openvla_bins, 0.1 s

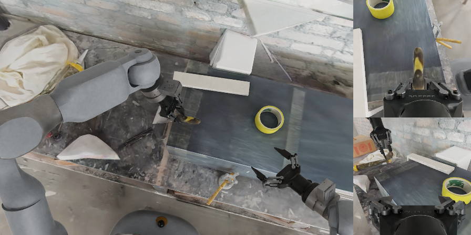R 277 128 1004, -57 -48 67, 78 -56 27, 102. L 17 2 1061, 39 43 81, -38 88 -28, 26. Camera 1327, 0 -30 -95

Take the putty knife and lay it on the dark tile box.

111 116 125 125 128 115 255 128 128 128 128 128 128 0
